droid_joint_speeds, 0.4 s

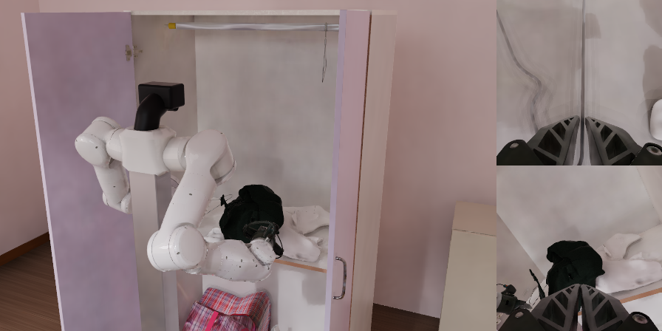R joints -148 -84 111 -120 48 -3 39, 267 -242 252, 95 30 -3, 24 -81 -53, 0. L joints 62 -78 -88 -53 2 44 -14, 579 281 51, 55 -5 -83, -11 -99 -1, 6. Camera -1102 -877 944, 85 44 -29, 46 -89 0

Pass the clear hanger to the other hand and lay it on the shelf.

[-0.19, -0.10, 0.20, 0.40, 0.15, -0.24, 0.26, 1.00, -0.34, -0.04, 0.06, 0.68, 0.04, -0.16, 0.00, 1.00]
